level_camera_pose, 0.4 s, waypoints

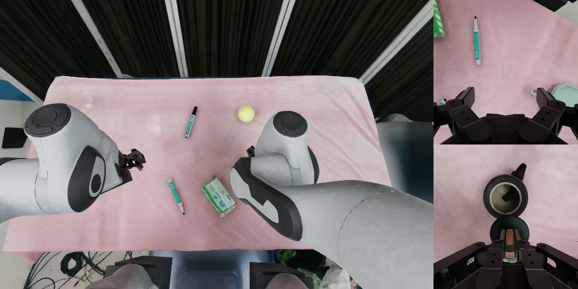R 147 749 214, -1 100 -1, 67 0 -74, 10. L -260 652 172, 0 100 0, -90 0 -43, 85. Camera 881, 1 93 37, 100 -1 0
R537687304499600499567500426010 L435663293500600500410500457085

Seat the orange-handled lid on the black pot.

R543691312500600500570500429000
